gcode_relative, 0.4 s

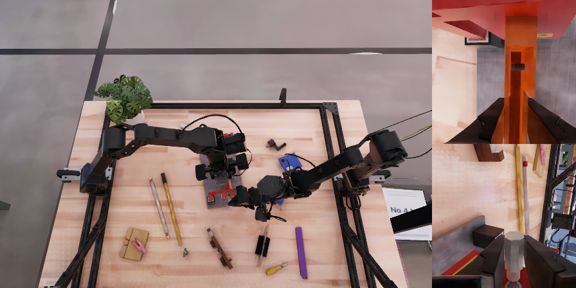R -77 -34 96, -13 85 -51, -8 50 86, 13. L 22 -17 74, -21 -28 -94, -17 96 -24, 14. Camera -303 8 1029, 43 1 -90, 1 -100 -1

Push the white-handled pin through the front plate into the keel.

T1 G91 G1 X4.8 Y0.2 Z-0.8 A0.0 B0.0 C0.0 S0.0
T2 G91 G1 X0.3 Y0.0 Z-0.4 A0.1 B0.1 C0.0 S0.0
